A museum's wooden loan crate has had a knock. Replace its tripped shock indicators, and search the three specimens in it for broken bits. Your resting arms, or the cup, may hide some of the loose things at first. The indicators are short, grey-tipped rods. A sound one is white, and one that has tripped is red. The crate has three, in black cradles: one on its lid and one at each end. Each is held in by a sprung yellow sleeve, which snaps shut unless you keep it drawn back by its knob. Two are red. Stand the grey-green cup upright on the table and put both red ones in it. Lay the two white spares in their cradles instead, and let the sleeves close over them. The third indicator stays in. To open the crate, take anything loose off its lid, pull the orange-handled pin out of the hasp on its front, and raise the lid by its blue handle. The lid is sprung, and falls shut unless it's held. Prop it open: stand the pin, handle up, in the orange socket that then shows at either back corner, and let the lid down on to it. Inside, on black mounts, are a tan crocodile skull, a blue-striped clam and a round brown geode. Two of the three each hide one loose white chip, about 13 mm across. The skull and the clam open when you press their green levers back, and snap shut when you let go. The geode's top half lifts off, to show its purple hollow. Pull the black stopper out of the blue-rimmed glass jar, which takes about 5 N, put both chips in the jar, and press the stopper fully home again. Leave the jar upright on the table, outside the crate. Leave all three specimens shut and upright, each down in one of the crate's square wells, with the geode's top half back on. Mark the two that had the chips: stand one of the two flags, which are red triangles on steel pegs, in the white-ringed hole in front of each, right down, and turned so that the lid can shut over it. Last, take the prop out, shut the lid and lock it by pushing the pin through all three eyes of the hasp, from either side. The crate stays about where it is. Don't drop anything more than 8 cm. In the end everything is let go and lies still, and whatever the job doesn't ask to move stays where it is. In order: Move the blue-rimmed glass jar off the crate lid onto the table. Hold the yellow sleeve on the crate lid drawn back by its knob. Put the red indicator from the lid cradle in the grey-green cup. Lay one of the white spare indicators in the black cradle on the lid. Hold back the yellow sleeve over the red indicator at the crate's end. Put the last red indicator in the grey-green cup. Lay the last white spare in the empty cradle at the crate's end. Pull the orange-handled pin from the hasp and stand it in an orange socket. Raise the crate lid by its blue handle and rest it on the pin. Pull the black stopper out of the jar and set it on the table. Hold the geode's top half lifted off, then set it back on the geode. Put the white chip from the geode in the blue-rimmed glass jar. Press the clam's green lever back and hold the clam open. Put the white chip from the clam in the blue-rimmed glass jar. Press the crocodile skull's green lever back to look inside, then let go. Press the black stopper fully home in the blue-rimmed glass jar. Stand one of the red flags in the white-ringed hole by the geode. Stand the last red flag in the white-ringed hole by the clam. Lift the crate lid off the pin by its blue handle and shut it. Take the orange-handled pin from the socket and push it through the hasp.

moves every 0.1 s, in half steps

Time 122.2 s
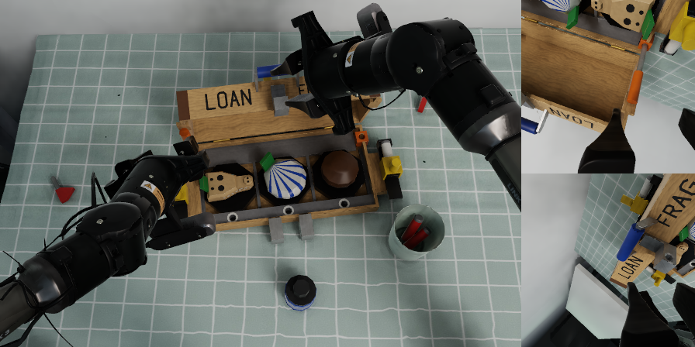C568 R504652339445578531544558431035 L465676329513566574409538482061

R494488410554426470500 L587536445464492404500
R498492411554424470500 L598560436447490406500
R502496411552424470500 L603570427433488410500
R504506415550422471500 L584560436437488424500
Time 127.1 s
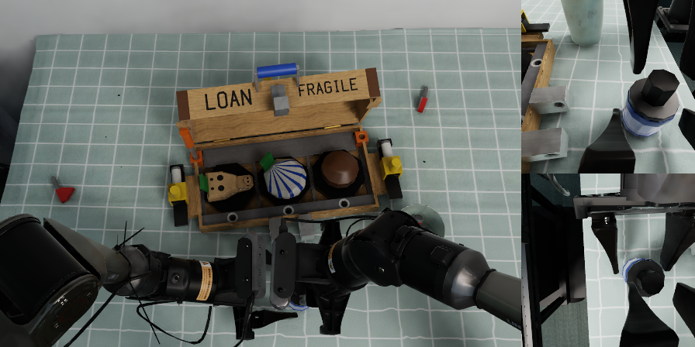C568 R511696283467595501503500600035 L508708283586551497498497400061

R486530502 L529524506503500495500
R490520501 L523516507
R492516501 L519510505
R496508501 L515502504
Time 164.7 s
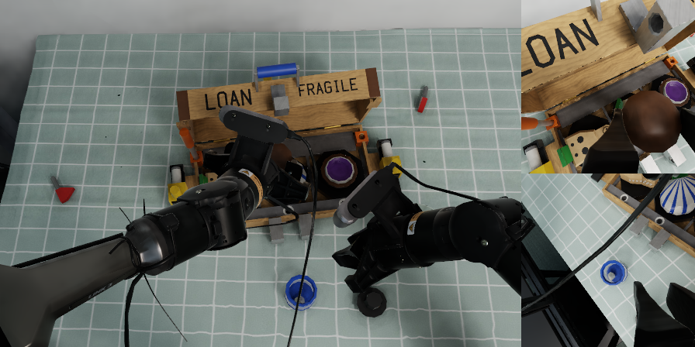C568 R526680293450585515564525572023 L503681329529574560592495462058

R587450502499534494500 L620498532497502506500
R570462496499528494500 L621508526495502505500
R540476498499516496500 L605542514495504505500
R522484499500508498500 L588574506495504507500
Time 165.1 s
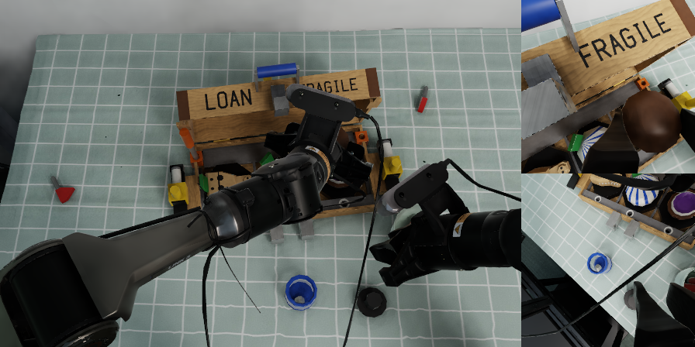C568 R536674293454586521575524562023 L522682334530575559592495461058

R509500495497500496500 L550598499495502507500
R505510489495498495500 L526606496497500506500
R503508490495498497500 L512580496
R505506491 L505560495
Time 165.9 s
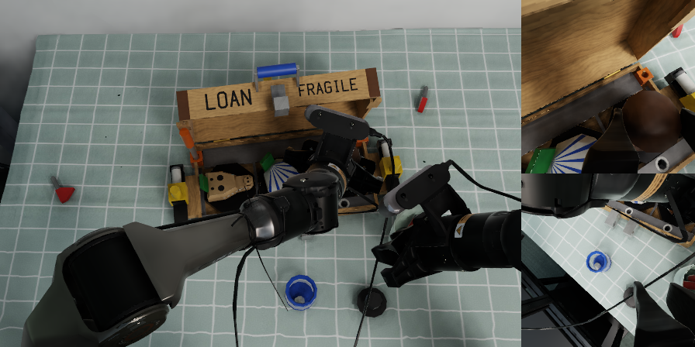C568 R536675292455587521575524562023 L527697335528576559592495462058

R503504495 L501522490
R503504495 L501522490
R503504495 L501522490
R503502495 L501522490
L501522490
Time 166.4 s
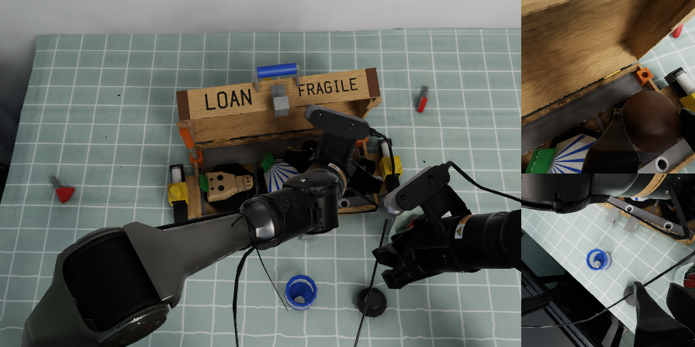C568 R536675291455587520575524562023 L527697335528576559592495462058

L501522490
L501520490
L499518492
L499510494
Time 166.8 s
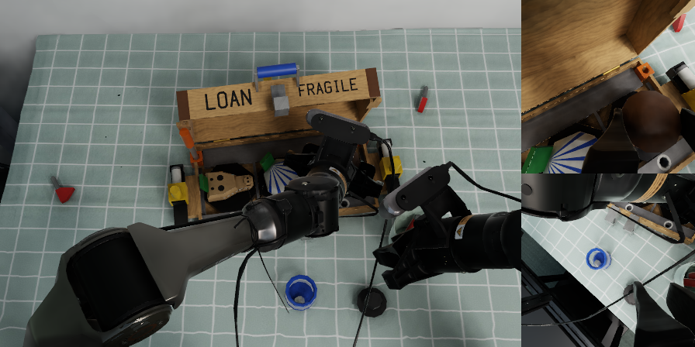C568 R537675291455587519575524562023 L527699334528577558592497461058

L499506496
L500506498
L500506498
L500506498
L500506498
L500506498
L500504498
L500504498
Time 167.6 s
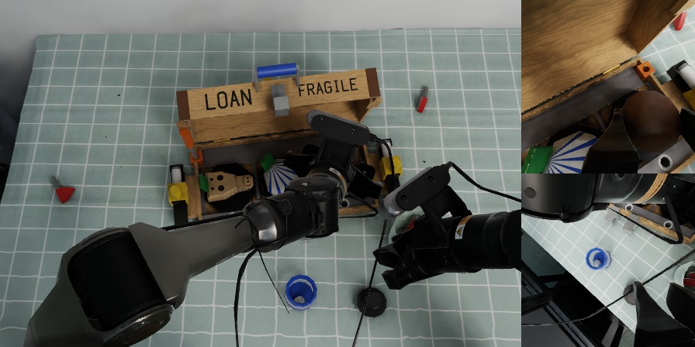C568 R537675291456587519575524562023 L527699334527577558592497461058

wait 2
L499506496
L499512496
L499514496
L500516498
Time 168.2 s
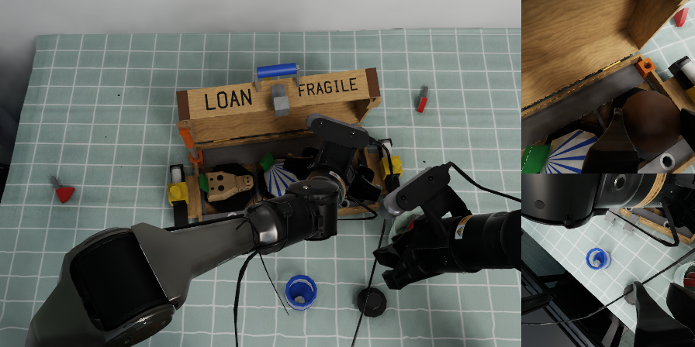C568 R537675291455587519575524562023 L527701334527577558592497460058

L500512498
L500508498
L500504498
hold
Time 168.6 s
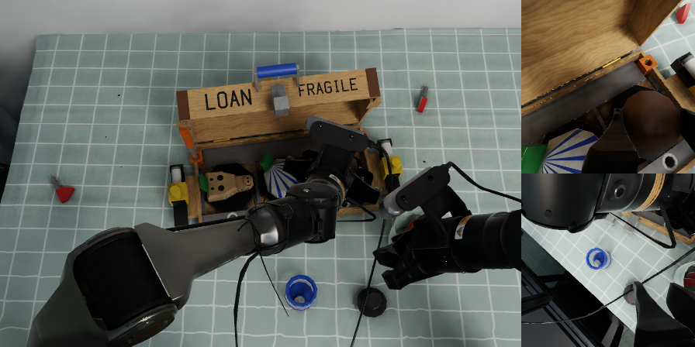C568 R537675291455587519575524562023 L527702333528577558592497460058

L500500502
L500498502
hold
L500496502
L500496502
L500496502
L500496502
L500496502
L500496502
L500496502
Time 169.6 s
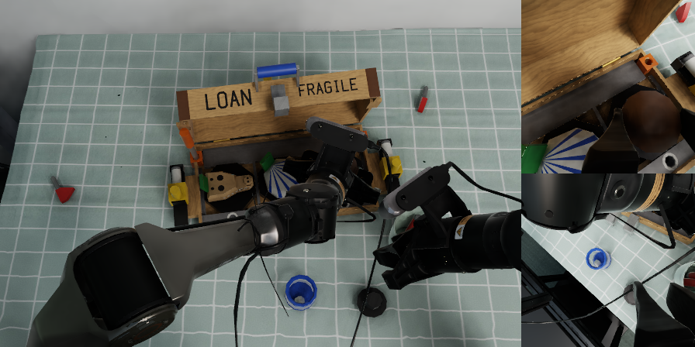C568 R537675291455587519575524562023 L527703333527577558592497460058

L501496504
L501496504
L501496504
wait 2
L499502504502498500500
L497504506504498499500
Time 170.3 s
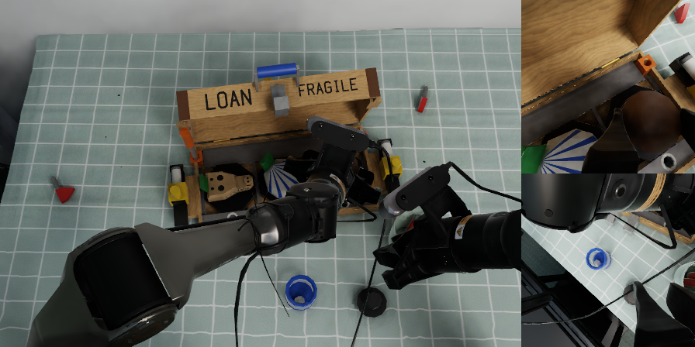C568 R537675291455587519575524562023 L527702333528577558592497460058

L499508504
L498512502
L498514500
L498514498
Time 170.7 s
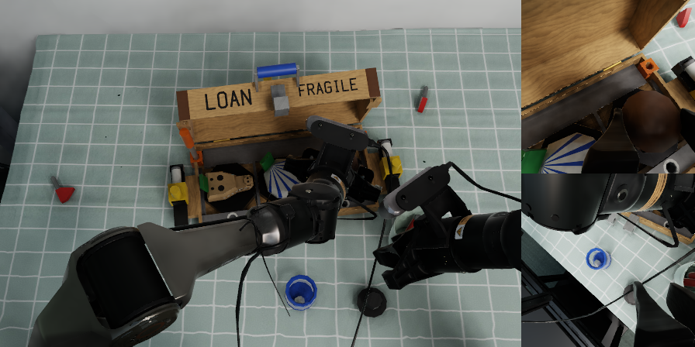C568 R537675291455587519575524562023 L527702334528575560592497461058

L497512496
L497512496
L497512494
L497514492496502503500
L497514492
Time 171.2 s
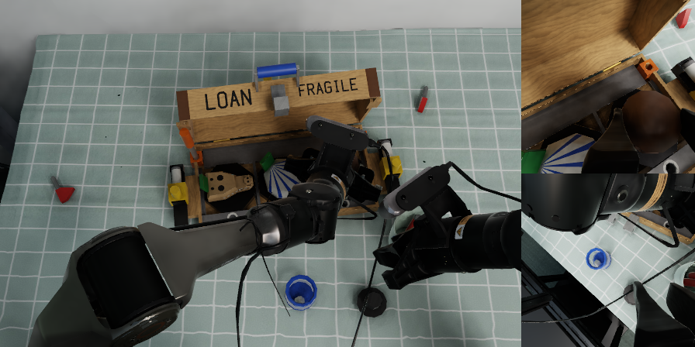C568 R537675291455587519575524562023 L527702335528575560592497461058

L497512494
L497512494
L497514494
L497512494
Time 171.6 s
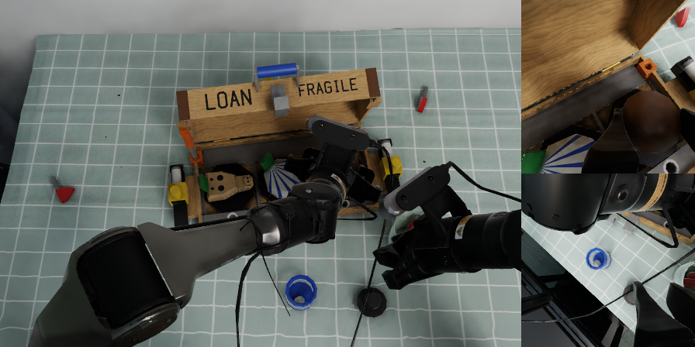C568 R537675291455587519575524562023 L527702334528575559592497460058

L497512494
L497512494
L497512494
L497512494
L497512494
L497512494
L497510496
L497510496
L497510496
L500506498
L502500500500500500500
L500492498
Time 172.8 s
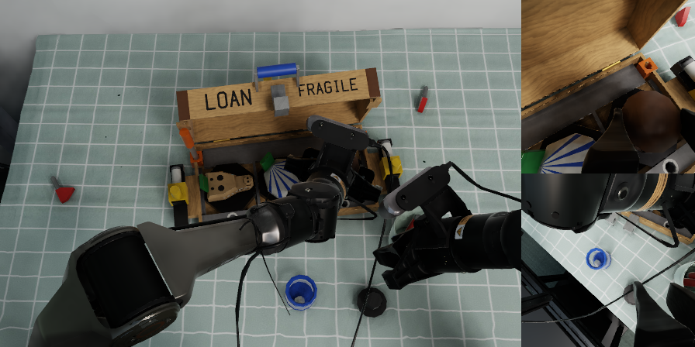C568 R537675291455587519575524562023 L527703334528576559592497461058

L498486498
L497482496
L497478496500502502500
L498476498
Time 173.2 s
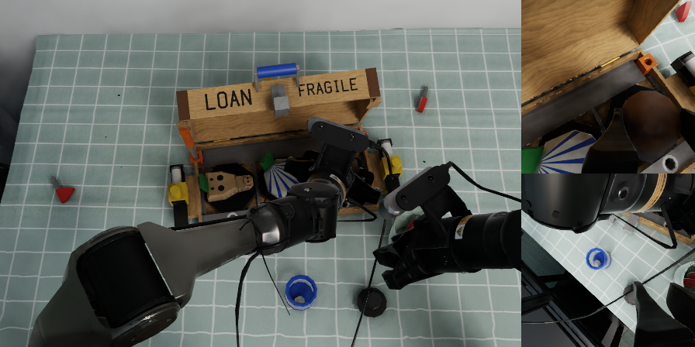C568 R537675291455587519575524562023 L527703333528577557592497460058

L498474500
L501474504
L501474504
L501474504
L501474504
L501474504
L501474504
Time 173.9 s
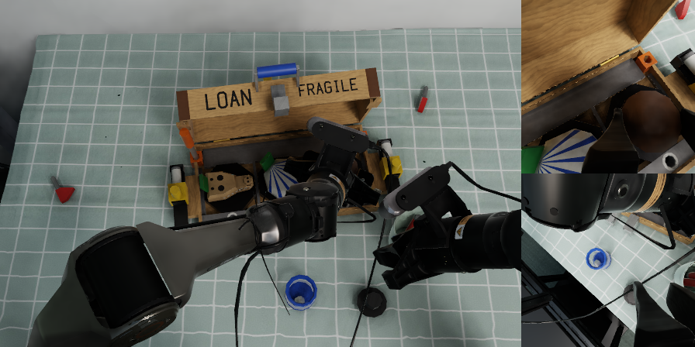C568 R537675291455587519575524562023 L527703333528578556591497459058

L501474504
L501476504
L501484504
L503490504
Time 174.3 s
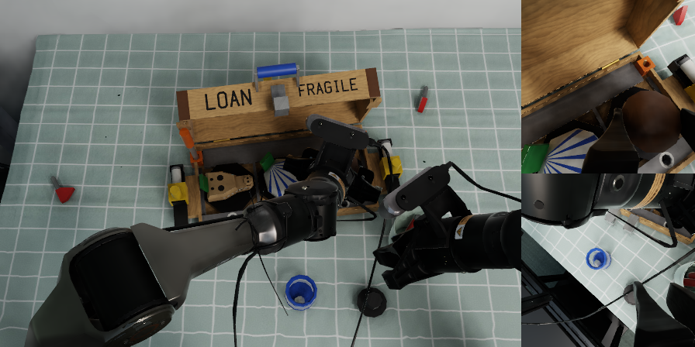C568 R537675291455587519575524562023 L527701333528577557592497460058

L502494502
L502494502
L502494502
L503494504
L502494502
L502494502
L502494502
L502494502
L502496502
L502496502
L500508500
L497524496500500502500
L497524496
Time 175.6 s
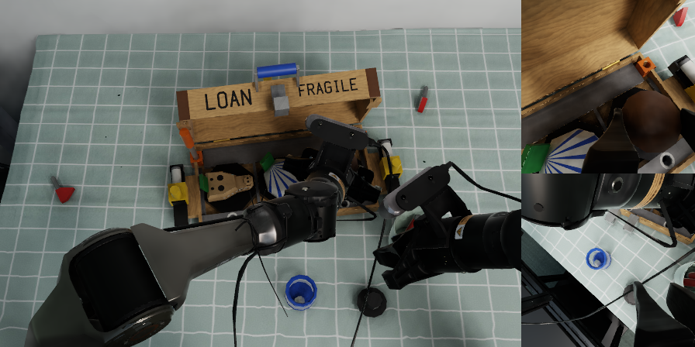C568 R537675291455587519575524562023 L527701333528576558592497460058

L495526497
L495524497
L497524496
L500510498
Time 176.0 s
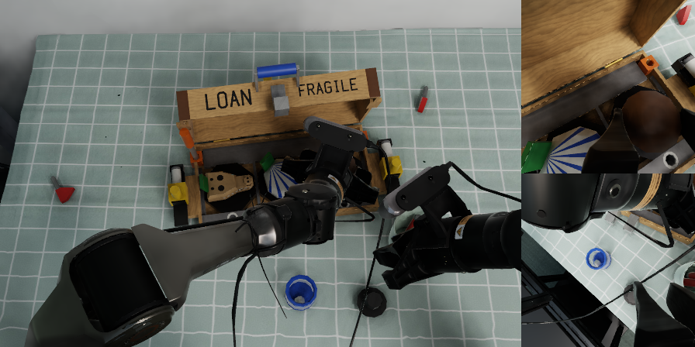C568 R537675291456587519575524562023 L526702333527576559592497461058

L502498502500502500500
hold
hold
hold
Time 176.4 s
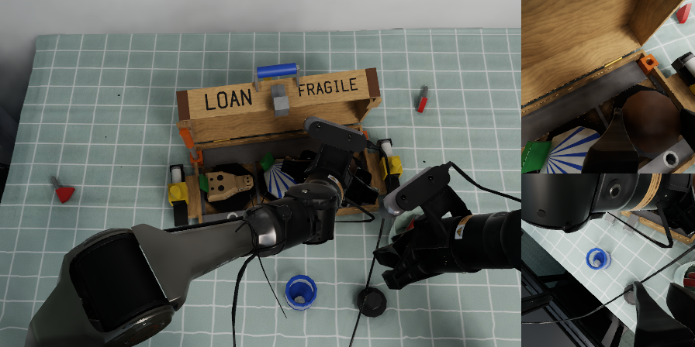C568 R537675291456587519575524562023 L526702333527577558592498460058

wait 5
L502514500
L501528496498500502500
L499530496
L497532496
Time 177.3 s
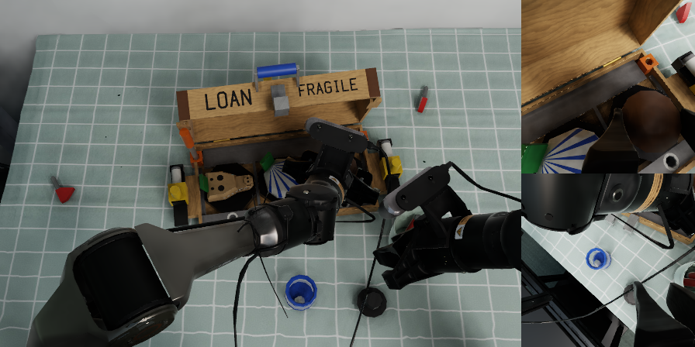C568 R537675291456587519575524562023 L526703333528576558592497460058

L498526498
L495524497
L495524497
L495522497
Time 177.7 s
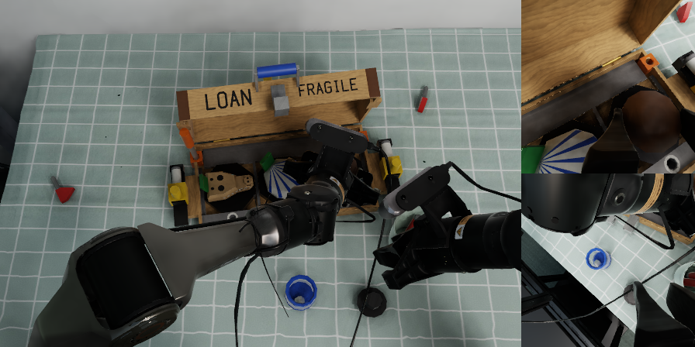C568 R537675291456587519575524562023 L527704333528576558592497461058

L495510497
L496500499500500502500
L496500499
L496502499
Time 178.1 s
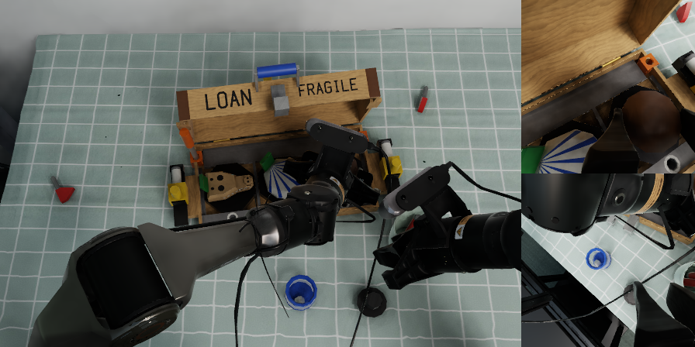C568 R537675291456587519575524562023 L527704333528576558592497460058

L496502499
L496502499
L496502499
L496502499
L496502499
L496502499
L496502499
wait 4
L498502498500500500518
L498502498500500500518
L500502500500500500510
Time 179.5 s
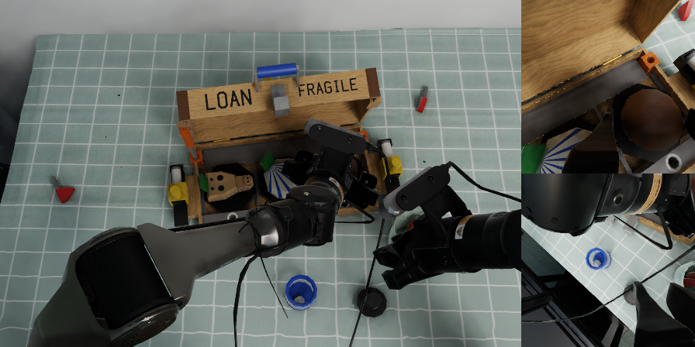C568 R537675291456587519575524562023 L526704333527576558592497460075

hold
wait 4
L495480491
L491462481
L470444460
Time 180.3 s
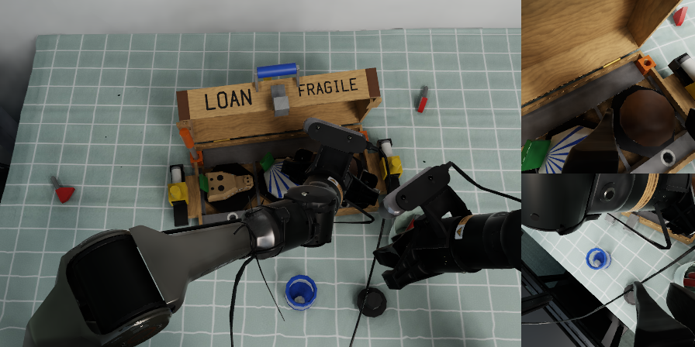C568 R537675291456587519575524562023 L526700332529576559592496460075

L452436442
L445470427491528509495
L450504418484556516495
L471516439496578513491
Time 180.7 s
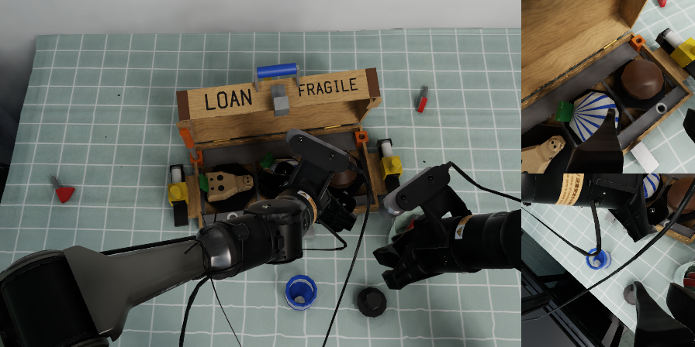C568 R537675291456587519575524562023 L517694320533580549583500444069

L493512467506578501491
L505500491515560494491
R489500510489518508500 L483478537536546499491
R489500510489518508500 L474470548542528500491
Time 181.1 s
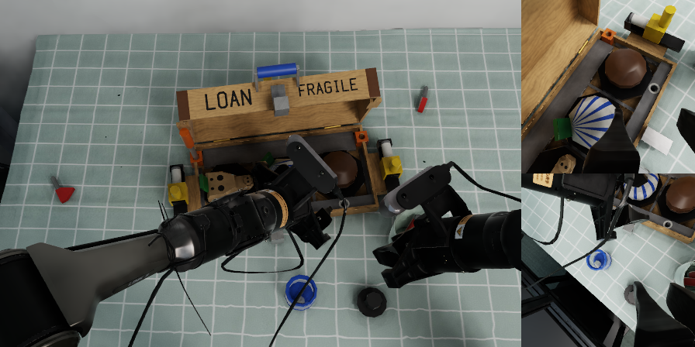C568 R536675292455587519577526558023 L514695319548577542559507420056

R480496515482534515500 L449450582558538508491
R482494513488526514500 L464462562543530506491
R486494512493518511500 L481476535525520503491
R491494509499508506500 L497490508508508499491
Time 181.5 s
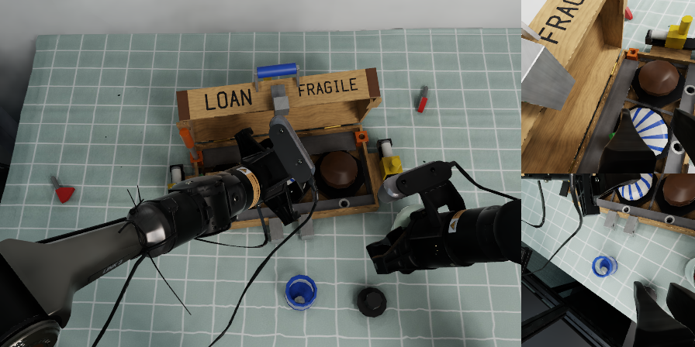C568 R535676292454587517582534547023 L508690329552569551547527416042

R493494507501504504500 L502496500502504498491
R495494507 L502498500502502498491
R495496507 L502498500500502498492
R495496505
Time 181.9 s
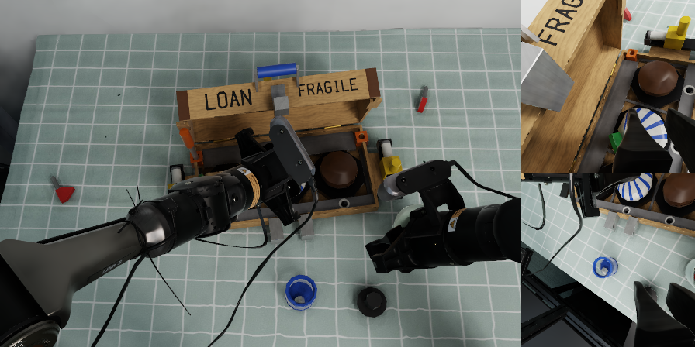C568 R534675293454587517582534546023 L508690329552569551547527416031

R495496505
R495496507
R495496507 L504498499
R495496507
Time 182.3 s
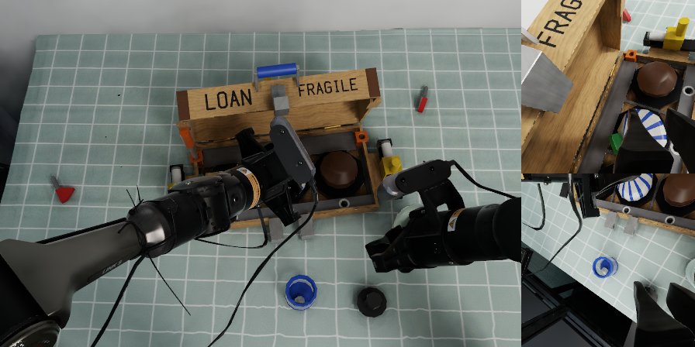C568 R534676293454587517582534546023 L509689329553568551546527415030

R495494505
R497494505
R497496505
R497496505
R497496505
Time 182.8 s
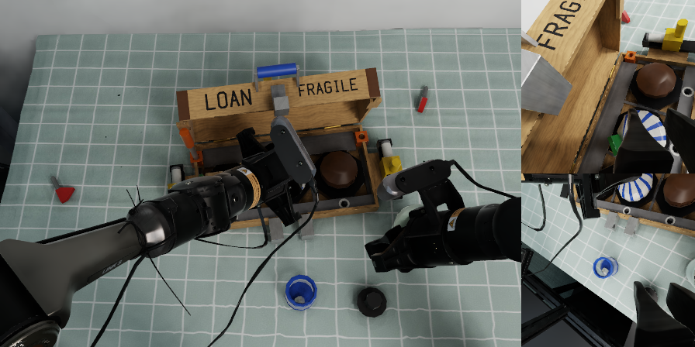C568 R534675293454587517582534546023 L509689329553568550546527415030

R497496505
R497496505
R497496505 L498502500
R497496505 L500502498500502498500
R497496505 L501502496
L503504495502504498500
L503504495504506499500
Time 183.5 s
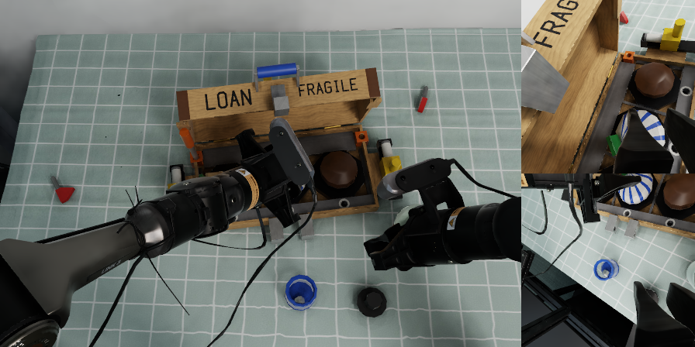C568 R534675293453587518582535546023 L509690328555568550545527415030

L504504497504506497500
L502504498506506497500
L500504502508504497500
L499504504510502499500
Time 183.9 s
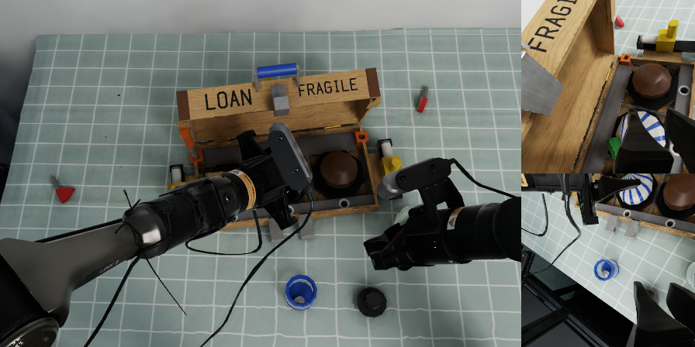C568 R534675293453586518582535546023 L509690328557565550541529414030

L495504511512500498500
L492504513512498500500
L486504518512496500500
L481506521514494502500
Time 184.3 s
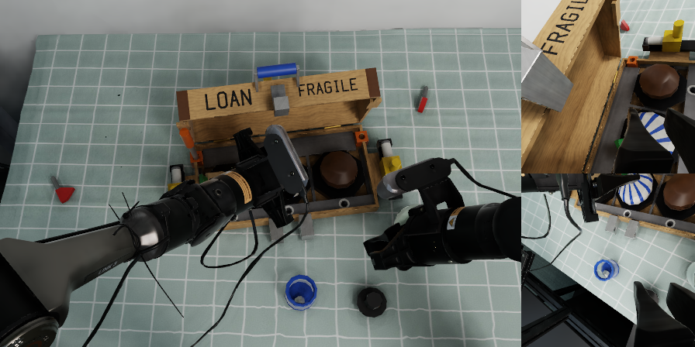C568 R534675293453586518582535546023 L508689330558561555541536416030

L477508523515492506500
L473512526515492508500
L469514526514490510500
L467516525512488511500
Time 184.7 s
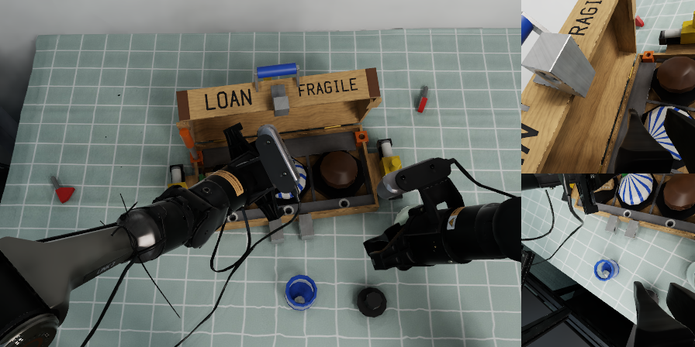C568 R534675293453586518582535546023 L503689334553557562542546422030

L467518523510488513500
L466518519508488513500
L470518516506490511500
L475518512503492510500
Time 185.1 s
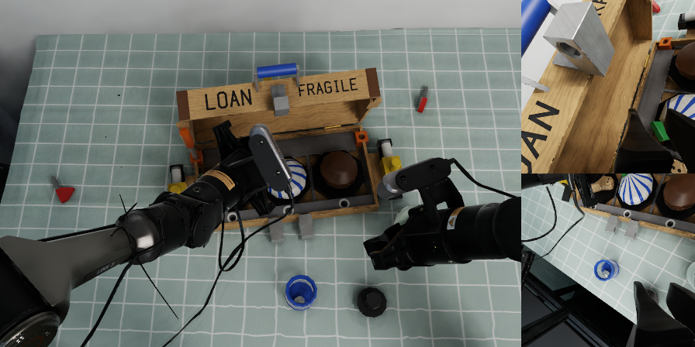C568 R534675294453586518582535546023 L498690337546556568544553427030

L483516508501494506500
L490516503
L496514501
L498514500
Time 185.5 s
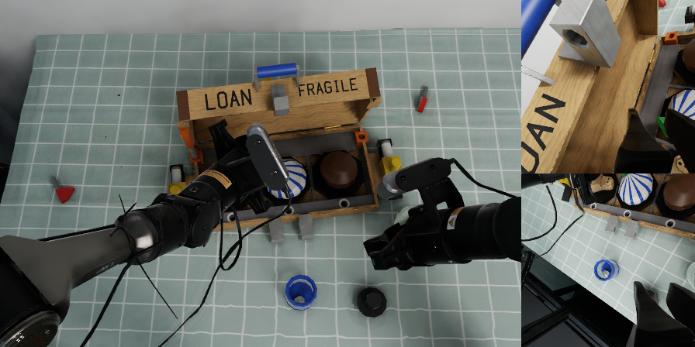C568 R534675294453586518582535546023 L497690338545556570544554428030

L498514500
L500514500
L500514500
L500514500
L500512500
L500512500
L500510500
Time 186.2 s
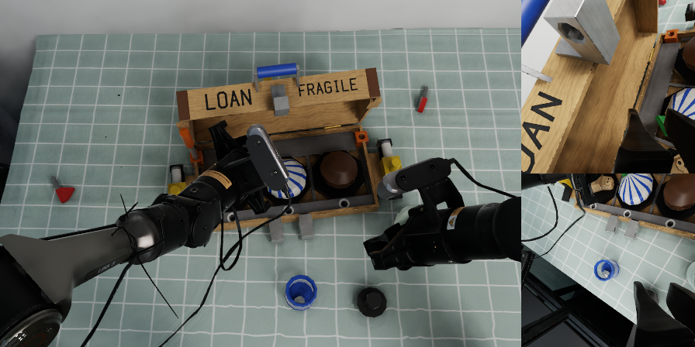C568 R534675294453586518582535546023 L497691338544557570544554428030

L500508500
L500508500
L500508500
L500508500
L500508500
L500506500
hold
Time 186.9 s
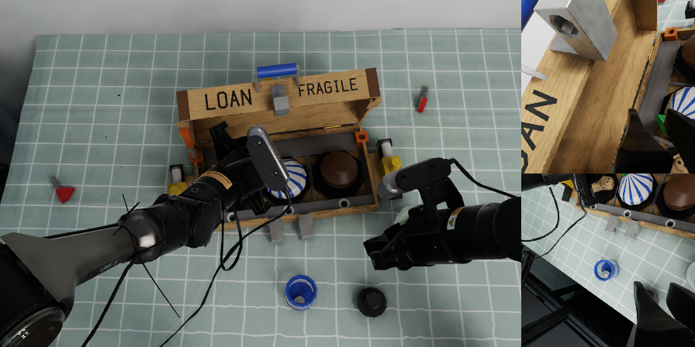C568 R534675294453586518582535546023 L497692338544557569544554428030

hold
hold
R498500502498506502500
R495500505495512505500
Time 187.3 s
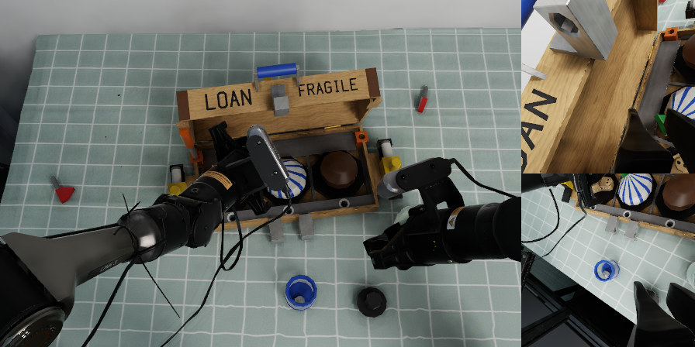C568 R534675294453586519582536544023 L497692338544557569544554428030

R491502509491518507500
R486502512485524510500
R482504515482528513500
R480504519478534513500
